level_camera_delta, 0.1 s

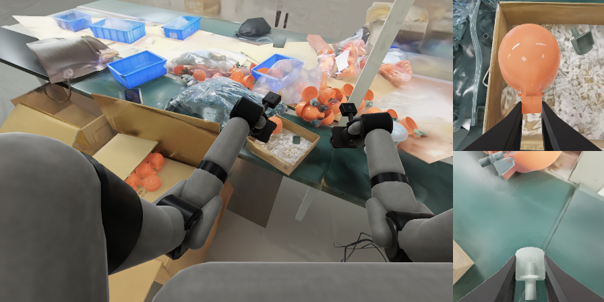R 390 548 578, -1 79 62, 100 1 0, 25. L 131 496 561, 44 75 50, 75 0 -66, 17. Base. Camera 581, 0 72 69, 100 0 0

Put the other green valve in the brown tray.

R498478498500501499475 L514523504497502502483 B500500500
